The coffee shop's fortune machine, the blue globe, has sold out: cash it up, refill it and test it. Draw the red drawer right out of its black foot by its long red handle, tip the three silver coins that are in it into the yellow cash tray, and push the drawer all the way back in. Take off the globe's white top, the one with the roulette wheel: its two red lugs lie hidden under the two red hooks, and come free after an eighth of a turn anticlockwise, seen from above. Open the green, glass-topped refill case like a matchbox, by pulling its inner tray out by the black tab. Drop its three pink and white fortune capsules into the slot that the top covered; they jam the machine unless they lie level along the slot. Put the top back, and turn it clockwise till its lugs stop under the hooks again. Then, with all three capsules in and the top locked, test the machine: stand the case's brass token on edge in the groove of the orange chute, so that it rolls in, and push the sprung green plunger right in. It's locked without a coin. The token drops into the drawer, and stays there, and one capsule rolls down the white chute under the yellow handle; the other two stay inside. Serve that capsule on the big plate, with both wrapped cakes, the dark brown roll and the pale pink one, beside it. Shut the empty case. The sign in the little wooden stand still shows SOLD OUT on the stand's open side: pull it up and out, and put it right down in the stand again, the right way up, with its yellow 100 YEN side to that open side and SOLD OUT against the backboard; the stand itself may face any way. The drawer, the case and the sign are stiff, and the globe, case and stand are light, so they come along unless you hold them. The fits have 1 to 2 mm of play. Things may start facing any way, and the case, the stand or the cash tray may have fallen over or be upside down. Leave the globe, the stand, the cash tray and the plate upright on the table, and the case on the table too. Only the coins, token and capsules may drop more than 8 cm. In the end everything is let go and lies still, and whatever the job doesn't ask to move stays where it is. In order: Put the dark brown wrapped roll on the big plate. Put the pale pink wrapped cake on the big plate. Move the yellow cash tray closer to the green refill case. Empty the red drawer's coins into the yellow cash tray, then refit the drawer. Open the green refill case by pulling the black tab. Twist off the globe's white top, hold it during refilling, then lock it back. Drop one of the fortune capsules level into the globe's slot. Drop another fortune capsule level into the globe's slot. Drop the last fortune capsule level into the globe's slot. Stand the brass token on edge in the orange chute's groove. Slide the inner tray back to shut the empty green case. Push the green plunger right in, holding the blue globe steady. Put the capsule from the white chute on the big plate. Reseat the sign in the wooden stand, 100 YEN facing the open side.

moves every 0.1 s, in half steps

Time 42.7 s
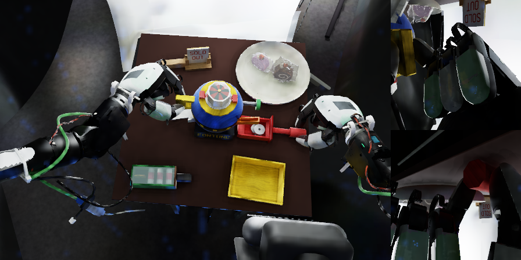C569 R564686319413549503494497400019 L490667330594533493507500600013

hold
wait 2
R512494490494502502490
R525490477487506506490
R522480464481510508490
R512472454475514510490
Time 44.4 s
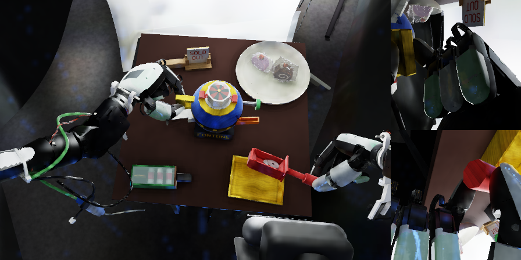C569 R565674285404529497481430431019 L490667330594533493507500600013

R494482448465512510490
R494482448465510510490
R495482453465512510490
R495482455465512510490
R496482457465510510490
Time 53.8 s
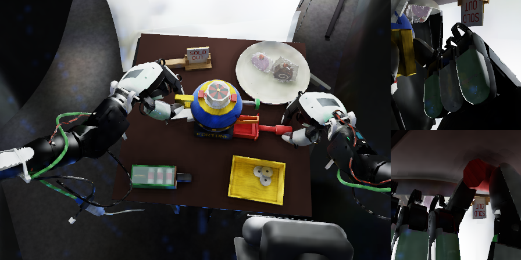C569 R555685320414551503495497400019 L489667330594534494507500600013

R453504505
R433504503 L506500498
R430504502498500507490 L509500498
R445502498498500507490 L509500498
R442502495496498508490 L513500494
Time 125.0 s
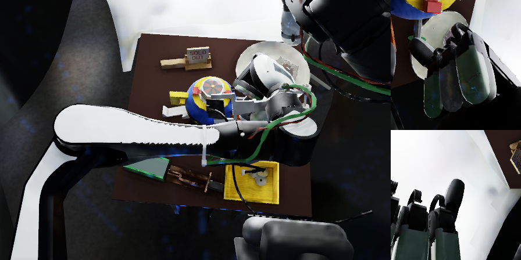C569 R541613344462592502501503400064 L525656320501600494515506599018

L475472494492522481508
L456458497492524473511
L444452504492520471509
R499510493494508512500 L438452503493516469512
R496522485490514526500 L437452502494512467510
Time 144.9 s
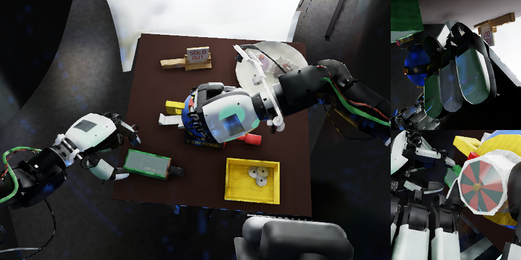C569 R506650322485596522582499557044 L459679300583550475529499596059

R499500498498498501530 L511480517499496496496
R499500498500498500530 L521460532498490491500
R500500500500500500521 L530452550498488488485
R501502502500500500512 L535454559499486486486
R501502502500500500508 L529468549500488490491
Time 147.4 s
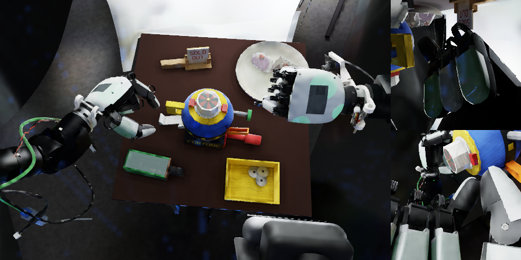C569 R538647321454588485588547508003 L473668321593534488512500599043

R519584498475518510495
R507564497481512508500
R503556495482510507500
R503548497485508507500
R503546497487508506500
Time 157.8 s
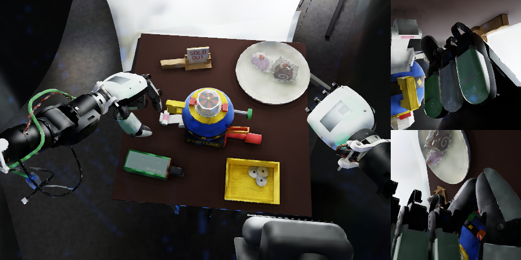C569 R571649306491600501550506414000 L471679324576557470531509595051

R545468476501536489500
R529478485499522493500
R523482487499518496500
R523484487499520498500
R524484488499520496500
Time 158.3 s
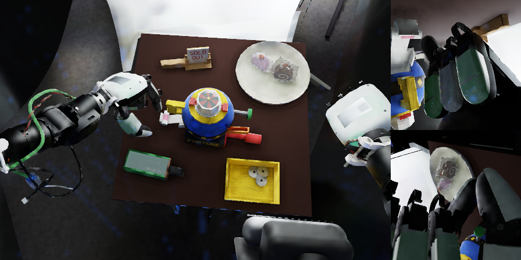C569 R579644302497600502532503405000 L471679324576557470531509595051

R518486491500516497500
R512488493499512498500
R508490494499508498500
R509492495499508498500
R509492495499510498500
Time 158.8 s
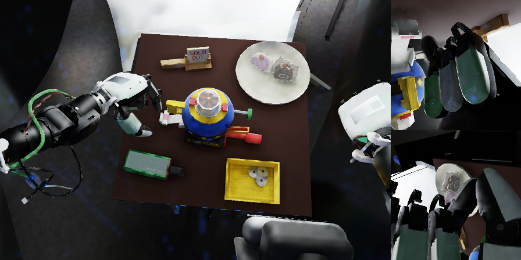C569 R583641300499600501522501402000 L471679324576557470531509595052

R509492495499510498500
R507492497500508500500
R503494497
hold
hold
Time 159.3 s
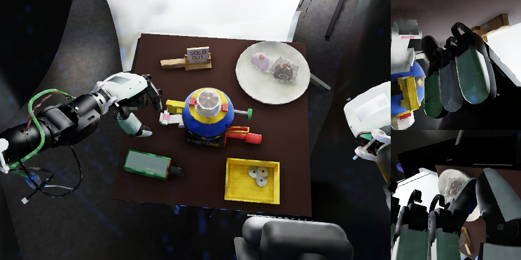C569 R584640300499600501517501401000 L471679324576557470531509595052

hold
hold
L514512514
L525524528
L536530520
L542530505
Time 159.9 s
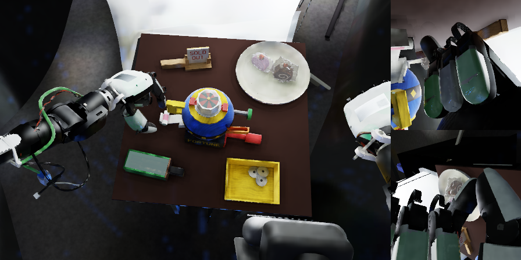C569 R584640300499600501517501402000 L475683328576558471530509595052

L530518496496502498466
L517508496496502498466
L503502500500500500477
L498500504500498500487
L497500503500500500488
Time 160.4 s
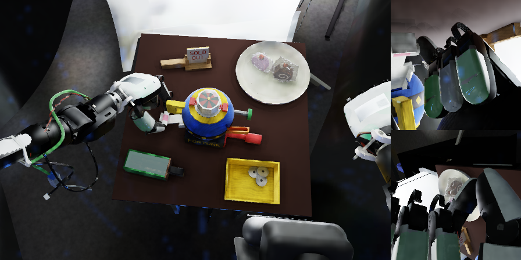C569 R584640300499600501517501402000 L478685327577556469531510595035

L497498503500500500488
L484482505
L472466507
L457452514504498502490
L450444517508498501490
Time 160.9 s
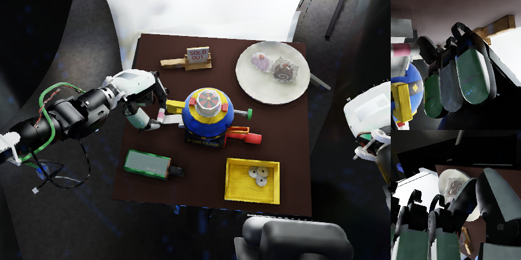C569 R584640300499600501517501402000 L475680327577555468532510594035

L465422518516498500490
L484400515523498500490
L506378511529500495490
L513372507529500492490
L515370506532500492490
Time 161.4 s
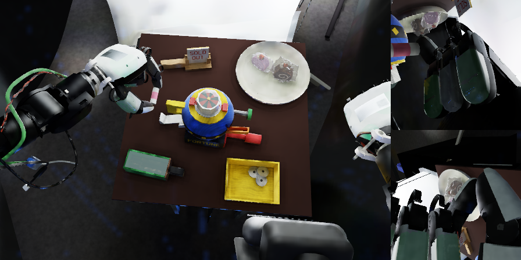C569 R584640300499600501517501402000 L475656330577560479534490594035

L518370506533500494490
L538384508532508495490
L558398512533514496490
L572438516528518506490
L584468512519520508490
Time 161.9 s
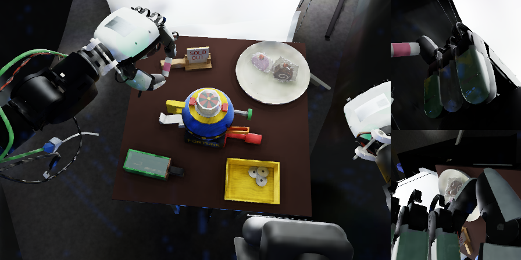C569 R584640300499600501517501402000 L485634334575566489542467585035

L587486509513520510490
L587492512513520513490
L588494514514520514490
L588496514513520516490
L590498513513520516490
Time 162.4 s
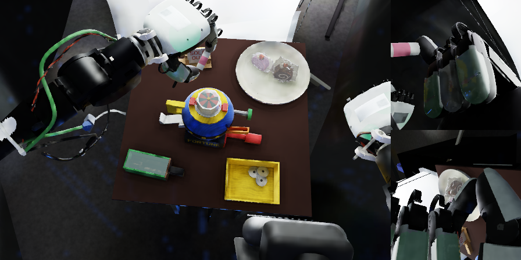C569 R584640300499600501517501402000 L502634337563576487558465573035

L591496514513520516490
L590496513514520514490
L590494510511518514490
L592496509511518514490
L593496510513518516490
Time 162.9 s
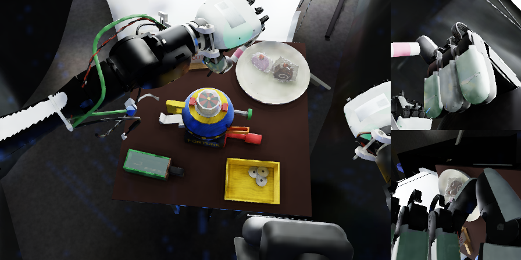C569 R584640300499600501517501402000 L520634342549587490572466560035

L567496503506512508490
L567498503506510508490
L570502510511510514490
L579502516512512518490
L567498503509510511490
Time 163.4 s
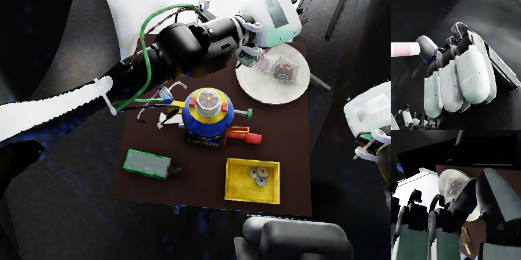C569 R584640300499600501517501402000 L534635345538592494580470552035

L563516498504510512490
L559536506508510522490
L557542508505508522490
L551556500502508524490
L540566496499508524490
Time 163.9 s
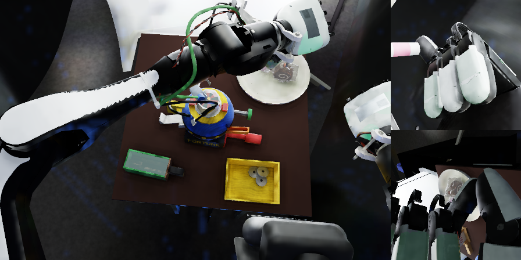C569 R584640300499600501517501402000 L545643347521598498588482545035

L533574496499508524490
L522550495497504515490
L522550495496502514490
L518560501497502518490
L521572501496502521490
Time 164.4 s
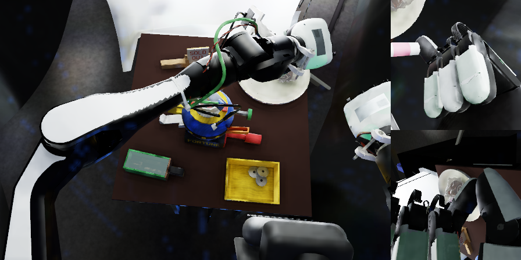C569 R584640300499600501517501402000 L549657348505600496590497543035

L518556493495502517490
L519550492496502514490
L516548497497502513490
L516546500497500513490
L515542496496500511490
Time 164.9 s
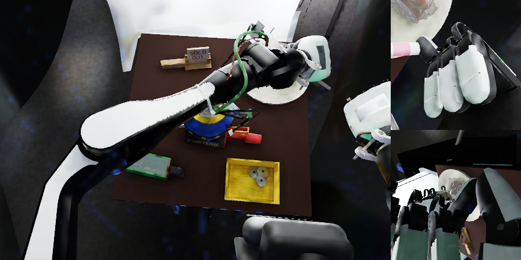C569 R584640300499600501517501402000 L551670348493600494590509542035

L513528494498500507490
L512520496497500505490
L507518499499500506490
L506518501498498504490
L506516498498498504490
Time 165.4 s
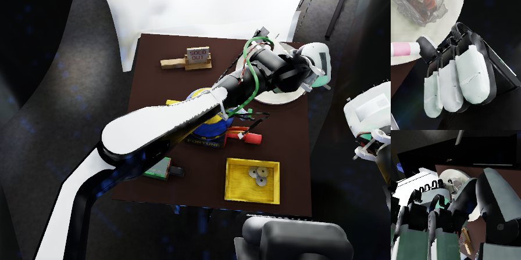C569 R584640300499600501517501402000 L553675348489599492590514542035

L506516498498498504490
L504516499499500506490
L504516499
L504510499
L503504497
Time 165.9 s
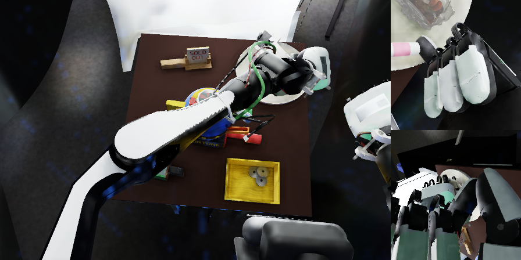C569 R584640300499600501517501402000 L553678348486599492589516542035

hold
hold
hold
R498494507502492486514 L498508501
R496486511503484472506 L496518501
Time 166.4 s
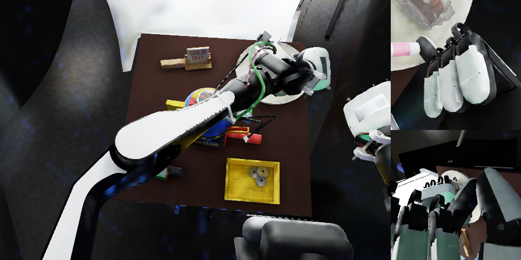C569 R585639300505600502520500402001 L553679348486599492589516542035

R490482513504478466500 L496524498
R486482514505478468500 L496526498
R487482516506478467500 L499516498498498501514
R487482516505478465505 L502506499500498500510
R487482516505480465505 L502502499500500500505
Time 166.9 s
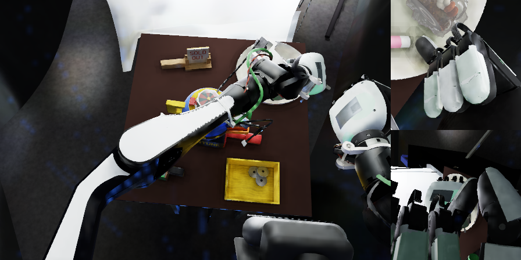C569 R584634304534594510536497407002 L552683348485598491589517543036

R487482516504480466500
R487482516505478465505 L501472502
R487482516506480467505 L503444503
R487482516505482465505 L495430509500494497500
R487480516505482465505 L483430517502490493500
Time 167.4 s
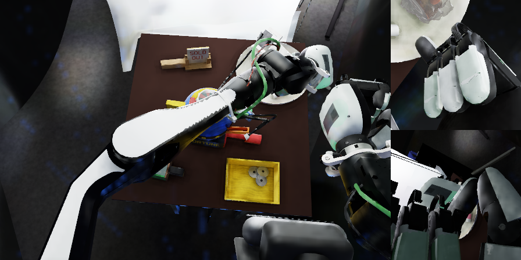C569 R582629308558578522548489413002 L554674347487599490588516545036

R485480517506480467505 L456452522502484493500
R487480518506482467505 L439466523501478492500
R488480517507482464506 L424480527501476492500
R489480519507482464506 L420484528500474490500
R489480519507484464506 L414488531500472490500
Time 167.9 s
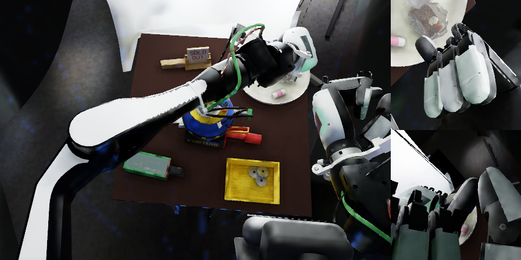C569 R579623312575556537556478420003 L542668350498599486578510561036

R489480519508486465505 L411490530501472489500
R492480519509486467505 L410492531501472489500
R492480519508486465505 L407496531500472490500
R497488513505492478505 L431500522501482494500
R497490513505492481506 L431502520501482494500
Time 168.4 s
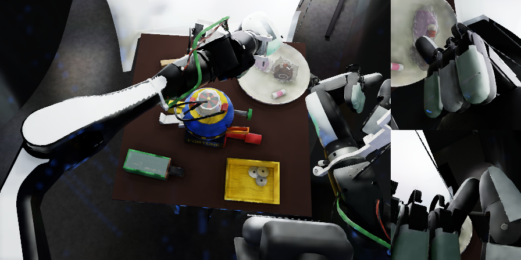C569 R577617316582532548557470424005 L525666356511598486564503577036

R494484515507490474505 L428502519497476490500
R496488514505492478505 L437500517499480493500
R496488514505492478505 L425500525501476494500
R494486515507492474505 L418500522498474491500
R496488514505492478505 L427502518499478493500
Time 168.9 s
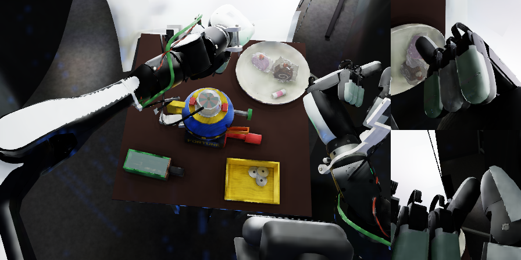C569 R575613319582512556556463426006 L512666359524596488549499587036

R496490514505492478505 L421502523499476493500
R496488514507492474505 L418502522498472491500
R497490513507494477505 L425500519497476493500
R496492514507492477505 L421504520498474494500
R493492516507490471505 L419508521498470488500
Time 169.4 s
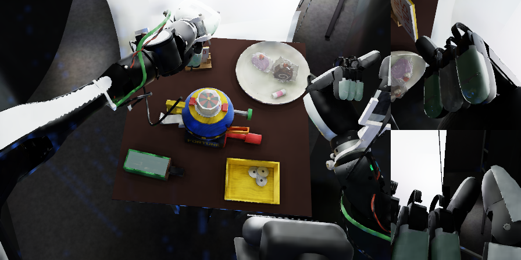C569 R574610322578491561552456427008 L497666364535593492529498596036

R496496514504492476505 L431508517499478493500
R494498512504492476505 L427518518498476494500
R490496513506490469505 L427528518497470490500
R496498511505494478505 L443524512498478494500
R494502512505492478505 L443534512499478496500
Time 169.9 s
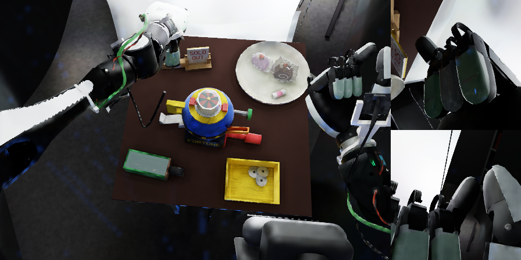C569 R572608324570472566547449428010 L484671367545589498509498600036

R488500514508488468505 L447546514498472491500
R487504516508488462506 L448556511497474493500
R490508516507488464505 L453556509496476495500
R493508511502492478505 L474534506499486498500
R493508511504492476506 L493514501
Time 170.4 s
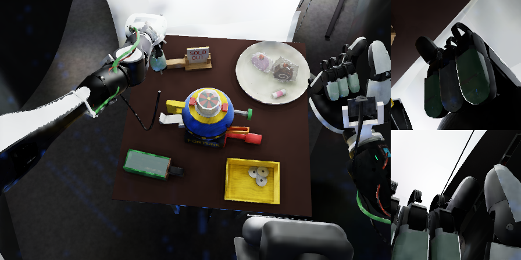C569 R568608327553451569540442429012 L474681369550587505490500600036

R487508513506490469505 L503502497
R486514514507488464506 L504500499
R486516514507486464505
R484518513506486467506
R487518513506488472506
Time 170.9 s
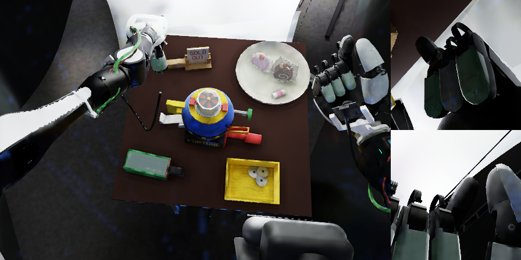C569 R564611329529435570531437429014 L475681369550587505491500600036

R490516510505492478505
R492514509505492481506
R491514508503492482505
R491514508503492482505
R491514508503494482505
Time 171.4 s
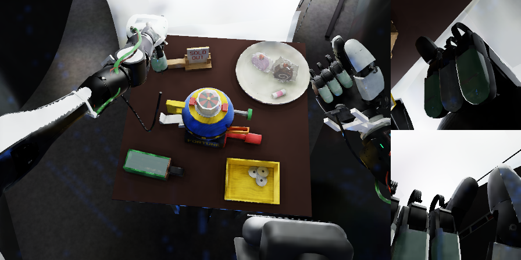C569 R561613331512428568525436428016 L475681369550587505491500600036

R495510507503496487500
R498506504
hold
hold
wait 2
R492510506504494486505
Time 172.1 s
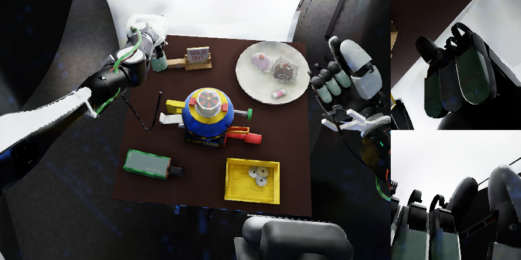C569 R560614331507426567523436427016 L475681369550587505491500600036

R482518509509488472505
R477524513509486467506
R477524516512486467506
R473526517512486467506
R471528518512486467506
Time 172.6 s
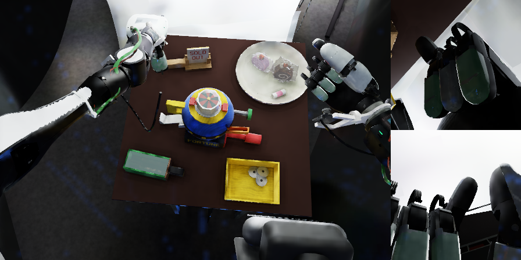C569 R555620334477423559514437423018 L475681369550587505491500600036

R467530519512486467506
R465532520512486467506
R461534521511486466506
R459536523511486466506
R456536522509488467506
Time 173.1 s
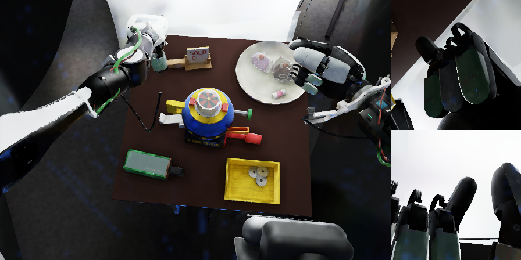C569 R546628338447429546504443418020 L475681369550587505491500600036

R452540523509488467506
R449540526506488467506
R446542525506488467506
R446540525506488467506
R445540524503488469505
